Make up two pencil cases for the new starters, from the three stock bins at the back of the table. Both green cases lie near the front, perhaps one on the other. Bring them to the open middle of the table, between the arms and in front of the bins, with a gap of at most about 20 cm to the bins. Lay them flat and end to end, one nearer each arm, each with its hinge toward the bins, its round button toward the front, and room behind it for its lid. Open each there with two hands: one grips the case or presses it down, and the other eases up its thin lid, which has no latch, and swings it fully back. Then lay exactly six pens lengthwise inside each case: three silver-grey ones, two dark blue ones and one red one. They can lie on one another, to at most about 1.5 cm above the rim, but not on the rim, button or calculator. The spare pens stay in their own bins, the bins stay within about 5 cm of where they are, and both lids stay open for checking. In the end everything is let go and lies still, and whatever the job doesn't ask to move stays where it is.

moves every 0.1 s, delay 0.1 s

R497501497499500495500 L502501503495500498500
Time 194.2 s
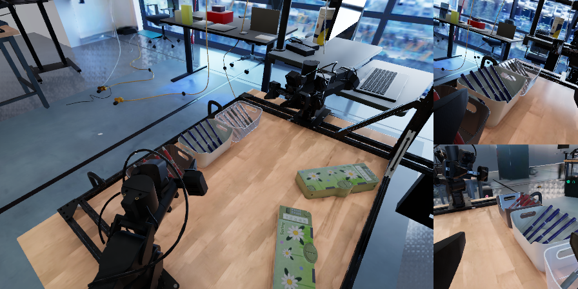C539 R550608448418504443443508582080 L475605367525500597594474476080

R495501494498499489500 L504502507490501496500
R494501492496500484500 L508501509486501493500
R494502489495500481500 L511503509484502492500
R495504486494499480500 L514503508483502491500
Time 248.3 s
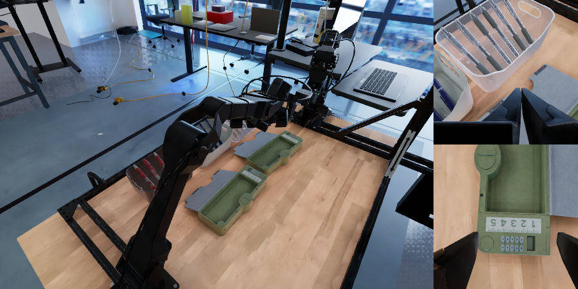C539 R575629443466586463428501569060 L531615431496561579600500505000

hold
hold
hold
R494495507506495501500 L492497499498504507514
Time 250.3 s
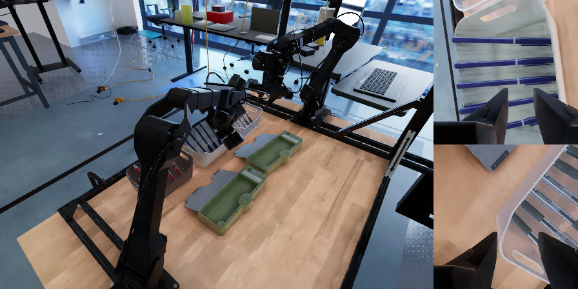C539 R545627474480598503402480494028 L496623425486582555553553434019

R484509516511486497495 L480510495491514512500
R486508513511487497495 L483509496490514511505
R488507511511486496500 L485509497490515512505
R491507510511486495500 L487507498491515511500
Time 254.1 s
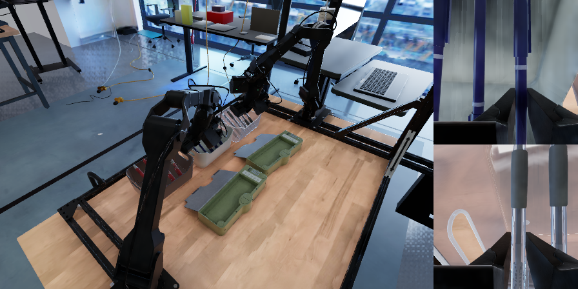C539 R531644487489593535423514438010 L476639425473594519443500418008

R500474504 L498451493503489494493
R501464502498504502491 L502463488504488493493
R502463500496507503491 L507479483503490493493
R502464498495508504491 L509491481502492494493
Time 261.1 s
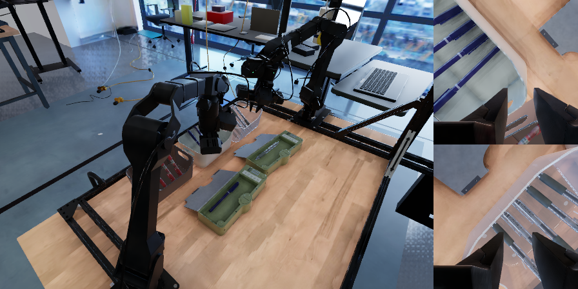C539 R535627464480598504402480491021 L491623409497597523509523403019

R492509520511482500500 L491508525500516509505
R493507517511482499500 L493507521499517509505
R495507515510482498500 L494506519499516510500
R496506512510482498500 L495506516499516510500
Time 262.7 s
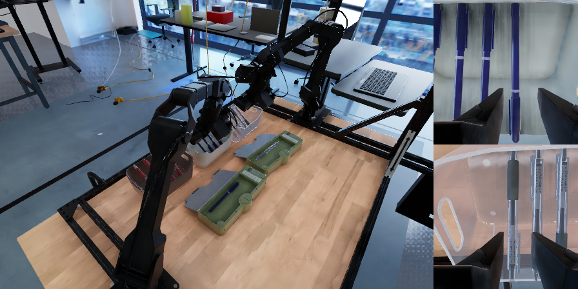C539 R529634478476594524432501426021 L485632427476594524437504422025

L499502504
L500501502
hold
hold
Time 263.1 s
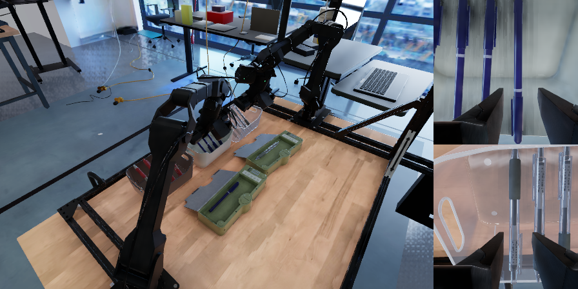C539 R529634478476594524432501426021 L485633428476594524437504422025

hold
R496510503 L496510504
R492520507 L491521508
R492523509 L490524509
R493520507 L492520507
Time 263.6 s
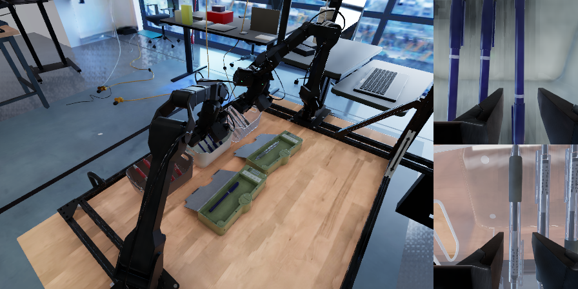C539 R527639480476594524432501426021 L482637430476594524437504422025

R496512505 L496512504
R497507502 L498507502
R499503501501500500479 L499503501500501500475
R500502501501500500479 L500502500500501500475
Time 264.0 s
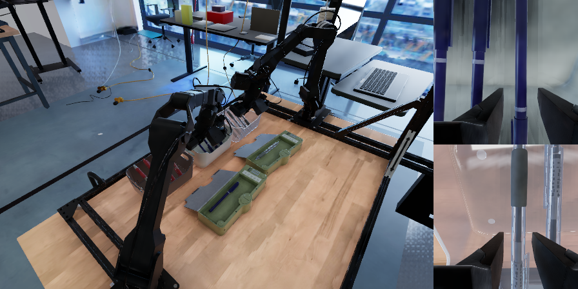C539 R525644481476594524433501426010 L481642431476594524437504422013

R500501501500500499490 L500501500499501500487
R500500501500501499491 L500500500499500500493
R500487502500500500491 L498487499500500500493
R501474503500500500491 L497475498500500500493
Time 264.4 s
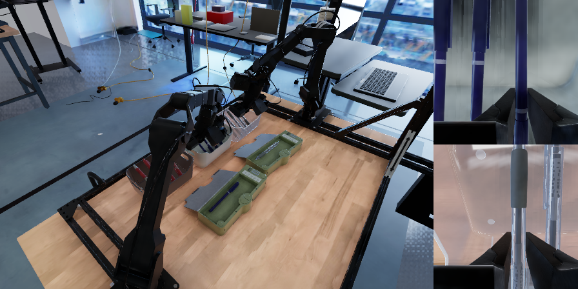C539 R525643482476594524432501426010 L481641431476594524437503423008

R502458502497506501491 L497458496501495497493
R504450500493512502491 L497449493503489493493
R508460489491515503491 L502460483503486492493
R512475478491515502491 L509475475503487492493
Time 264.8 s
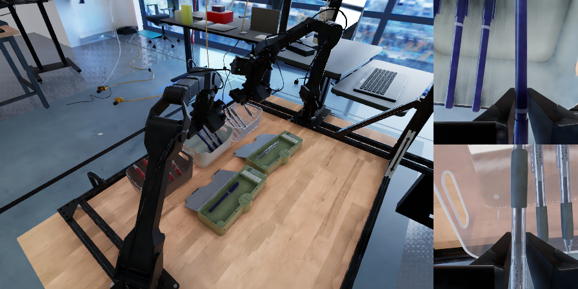C539 R527626481477595520424496436010 L479623428480595524447510416008

R513489472491515502491 L513491471502487492493
R513496473491515502491 L513497472502487492493
R512501473491515501491 L512501474501486492493
R512502473491515501491 L513502474501487492493
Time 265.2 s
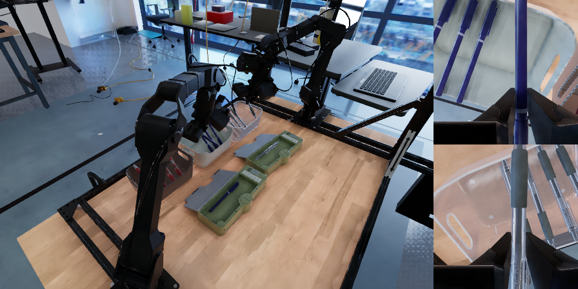C539 R531623471478596516413488452010 L484621418484596524462516409008

R512503473491515501491 L513503474501486492493
R512503473491515500491 L514503474502486492493
R512504473492515500491 L514503474501486492493
R512505473492515500491 L513504475501487492493
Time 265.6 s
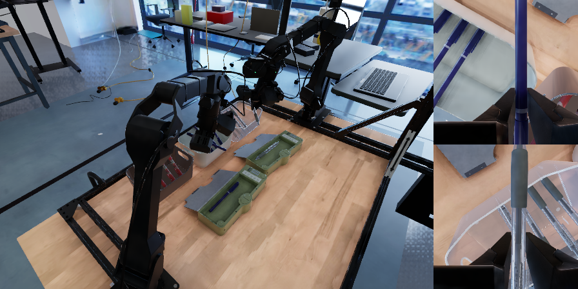C539 R536624460479597509405482473010 L489622408489597523483521404008

R512506474492515500491 L513506474500487492493
R512507474491515499491 L513506474501487492493
R511508474491515499491 L512507474500486492493
R512509474492515499491 L513508475500486492493
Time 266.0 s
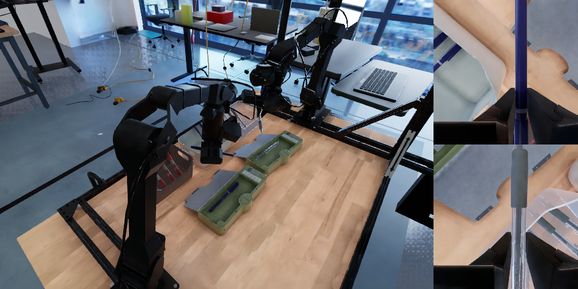C539 R541626450480598503402480495010 L494624397495597523503523403008

R511509474492516499491 L513509476500486492493
R512509474492516498491 L513509476500486492493
R511508475492515498491 L512509475499486493493
R511509476492515498491 L513509475499486493493
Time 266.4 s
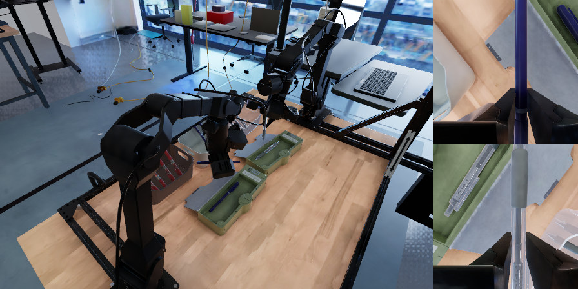C539 R545630439481598498404481518010 L499628388500597523525522406008

R510508478492516498491 L512509476499487492493
R509507480492516498491 L511509477499487492493
R507506483492515497491 L510507480498486492493
R506505486492515497491 L510506482498486492493
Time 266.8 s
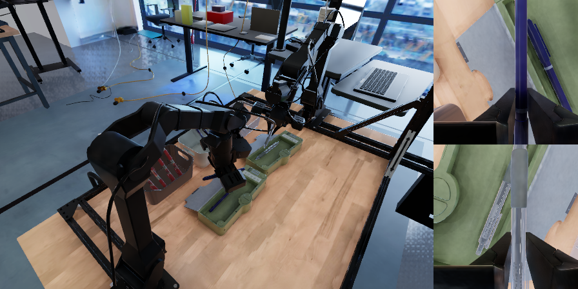C539 R549633431481598492410486540010 L503631378505597523544518412008

R505504488492515497491 L508505485498486493493
R505504489492515497491 L507504487498486493493
R504503491493515496491 L506504489497486493493
R504503492493515496491 L505503491498487492493
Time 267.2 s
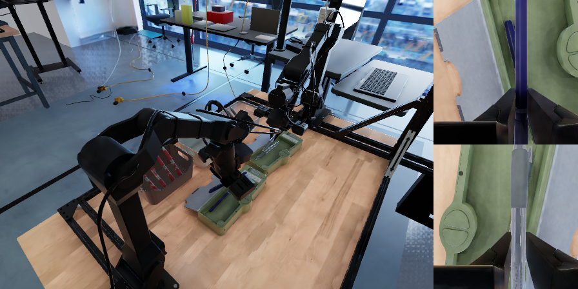C539 R552635425482597485422495562010 L506633372511597522565510424008

R503502493494512497491 L504503492497487492493
R502502494496508498491 L504502493497487493493
R502501496498504499491 L503501495498492496493
R501501497 L502501496499496498493
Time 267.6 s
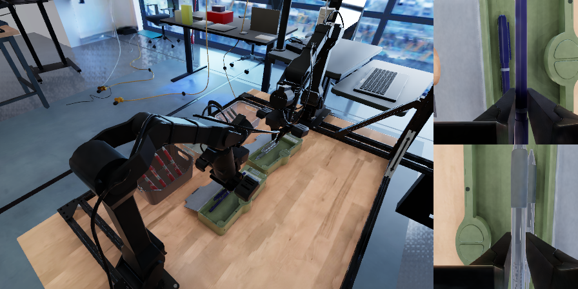C539 R553636423482597482430501571010 L508634369516596521577501436008

R501501497 L502501497500498499493
R501501498 L501501497
R501501498 L501500498
R501501497 L502501497
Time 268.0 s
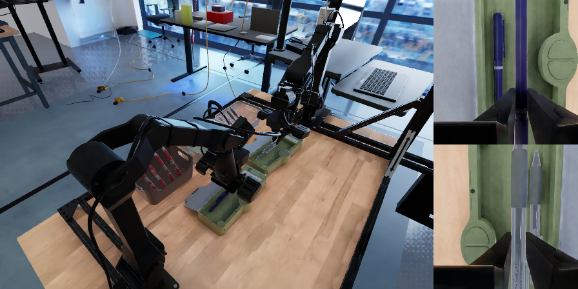C539 R553636422483597481430501571010 L508635368516596522578501437008

R501501498 L502501497
L501501496
hold
hold
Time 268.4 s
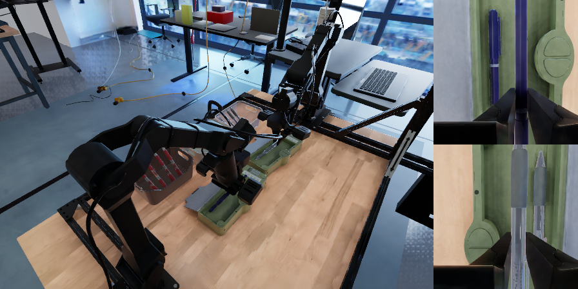C539 R554637421483597481430501571010 L509635367516596522578501437008

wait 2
R499511501 L500511500
R499522500 L501522500
R500525500 L501525500
R500523499 L501522501
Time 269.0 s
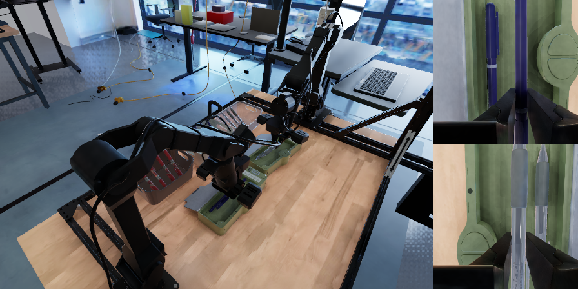C539 R553642422483597481430501572010 L509640366516596522578501437008

R500515500500500499514 L500515501500500499514
R499509500500500500508 L500509500500500499508
R500502500500500500505 L500503500499500500505
hold
